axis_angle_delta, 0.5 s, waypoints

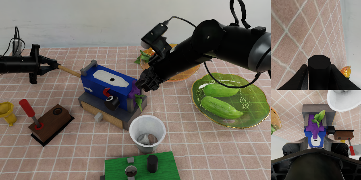R 404 4 173, 36 54 -76, -84 54 -1, 38. L 617 349 70, 64 -59 -49, 43 -27 87, 20. Camera 13 19 529, 70 1 -71, -1 -100 -3

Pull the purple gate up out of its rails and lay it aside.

right position: 2.2 2.7 -3.4; rotation: 0.60 0.28 0.75 1.4; gripper: 3.8
left position: 0.0 0.0 0.0; gripper: 0.0
